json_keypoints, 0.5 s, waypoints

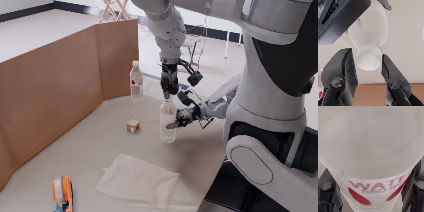R 377 80 99, 66 74 -14, 75 -66 0, 71. L 367 71 228, 0 0 -100, -13 99 0, 30. Camera -118 891 779, 46 -71 -53, -84 -54 0
{"right": {"points": [298.3, -8.5, 116.0, 343.0, 110.7, 99.1, 411.2, 50.1, 99.0]}, "left": {"points": [366.9, 70.7, 347.8, 364.0, 95.7, 227.8, 370.3, 45.7, 227.8]}}

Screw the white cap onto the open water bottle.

{"right": {"points": [297.7, -8.5, 115.6, 325.6, 125.6, 98.8, 427.3, 35.3, 98.6]}, "left": {"points": [367.0, 72.2, 346.4, 362.5, 110.8, 226.7, 372.2, 35.5, 226.2]}}
